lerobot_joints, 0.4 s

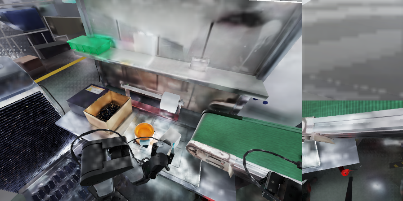R joints -12 78 98 -83 -6 -11, 281 -270 311, 46 1 -89, 1 -100 -1, 98. L joints -37 97 17 56 -37 -15, 337 105 75, 95 5 -32, 5 -100 0, 73. Camera 26 11 731, 61 39 -69, 55 -84 1
{"right_j1.pos": -11.8, "right_j2.pos": 77.8, "right_j3.pos": 97.7, "right_j4.pos": -82.9, "right_j5.pos": -6.1, "right_j6.pos": -10.6, "right_grip.pos": 100, "left_j1.pos": -37.3, "left_j2.pos": 97.1, "left_j3.pos": 17.1, "left_j4.pos": 56.3, "left_j5.pos": -37.3, "left_j6.pos": -14.6, "left_grip.pos": 74}

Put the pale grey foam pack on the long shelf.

{"right_j1.pos": -11.8, "right_j2.pos": 77.8, "right_j3.pos": 97.7, "right_j4.pos": -82.9, "right_j5.pos": -6.1, "right_j6.pos": -10.6, "right_grip.pos": 100, "left_j1.pos": -39.8, "left_j2.pos": 68.8, "left_j3.pos": 23.2, "left_j4.pos": 16.9, "left_j5.pos": -45.3, "left_j6.pos": -11.3, "left_grip.pos": 67}
